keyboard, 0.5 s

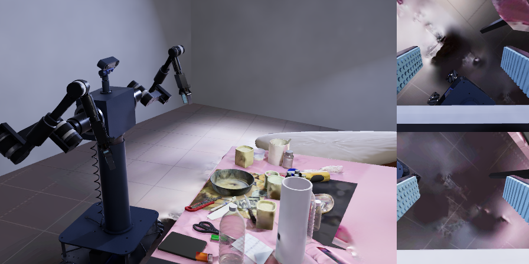R -360 656 1375, 28 96 -9, 34 -18 -92, 84. L -67 653 2337, 28 96 -8, 38 -19 -90, 84. Base. Camera 880, 0 34 94, 100 0 0

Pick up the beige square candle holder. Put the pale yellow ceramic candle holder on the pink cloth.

B 25 2 0.7
